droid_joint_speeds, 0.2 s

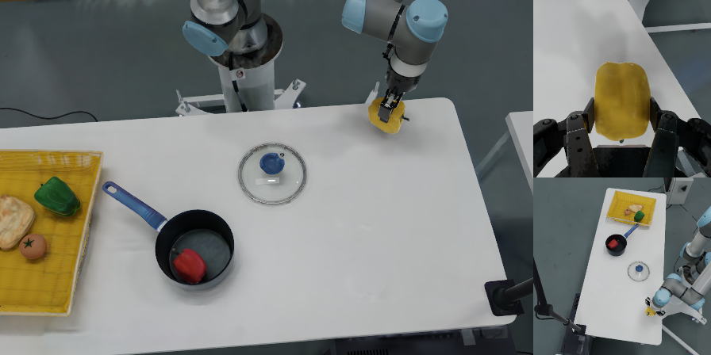R joints 180 -101 -115 -54 90 186, 137 494 85, 0 0 -100, -99 11 0, 62. Camera 841 521 1020, -39 -21 -90, -44 90 -2

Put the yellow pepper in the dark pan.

[-0.08, -0.02, 0.04, -0.02, 0.00, -0.08, 0.74]
